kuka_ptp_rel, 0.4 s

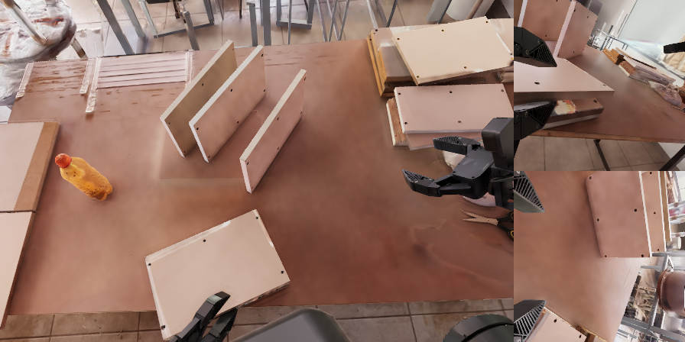R joints 30 -30 -47 -131 -20 49 53, 368 -437 191, 73 32 -60, 40 -92 -1, 103. L joints -10 73 -81 -130 -33 11 24, 220 54 80, 56 -76 -33, -56 -6 -83, 46. Camera 137 -37 871, 42 -8 -90, -32 -95 -6

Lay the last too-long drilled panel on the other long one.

L: PTP_REL {A1 1.96, A2 -0.83, A3 -1.03, A4 0.85, A5 -2.09, A6 0.95, A7 1.65}
L: GRIP(46.5)
